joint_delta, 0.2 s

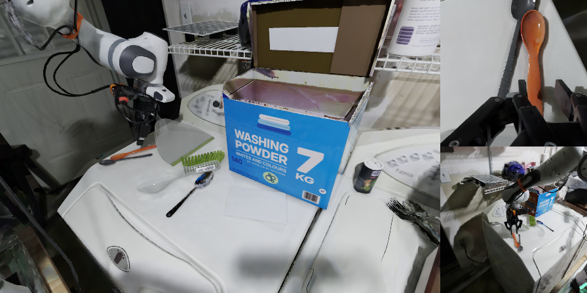R joints 11 21 2 -112 13 113 29, 496 176 49, -38 16 -91, 38 93 0, 34. Camera 200 -482 451, 61 55 -57, 63 -77 -7

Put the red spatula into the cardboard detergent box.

R503489498484499511498499
